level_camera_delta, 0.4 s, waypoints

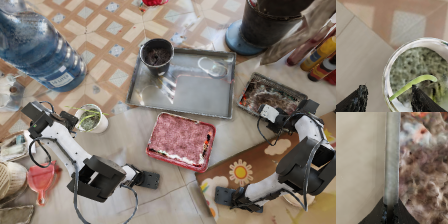R 396 859 263, -30 86 41, 53 -21 82, 6. L -490 705 206, -32 91 27, 46 -10 88, 44. Camera 891, -8 94 34, 100 9 0

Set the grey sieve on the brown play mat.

R512499507504498494494 L500500500500500500499
